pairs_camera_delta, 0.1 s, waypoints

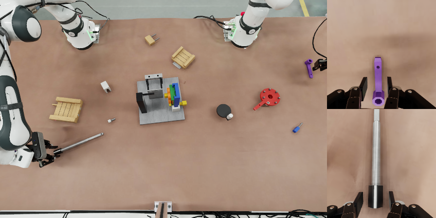R -557 223 898, 31 20 93, 40 86 -32, 48. L 887 -231 990, 3 18 98, -100 -6 4, 38. Camera 932, -2 -34 -94

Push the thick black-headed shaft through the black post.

R: position x=+3 y=+0 z=+5 rotation rx=-0.4 ry=-0.2 rz=-0.1 grip=+1 | L: position x=+0 y=+0 z=-1 rotation rx=+0.0 ry=-0.1 rz=+0.0 grip=-1
